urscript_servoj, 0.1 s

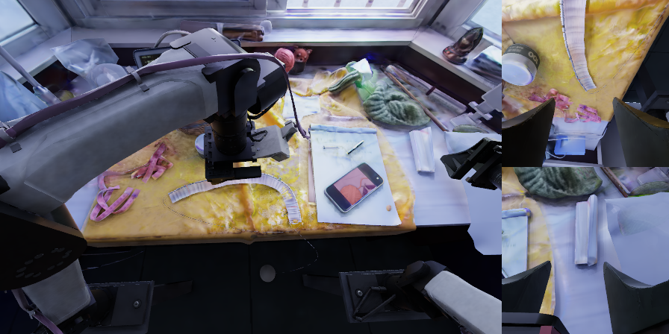R joints -50 67 31 3 -35 -17, 272 -514 114, 88 -16 -44, -20 -98 -5, 66. L joints -49 121 116 -86 0 37, 262 63 137, 0 1 -100, -100 -7 0, 70. Camera 55 4 547, 44 -3 -90, -4 -100 2
servoj([-0.8711, 1.1660, 0.5394, 0.0601, -0.6116, -0.2967]) # right
rq_move(63) # right
servoj([-0.8579, 2.1085, 2.0332, -1.5055, -0.0084, 0.6469]) # left
rq_move(50) # left

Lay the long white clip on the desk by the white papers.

rq_move(61) # right
servoj([-0.8615, 2.1170, 2.0364, -1.5061, -0.0097, 0.6434]) # left
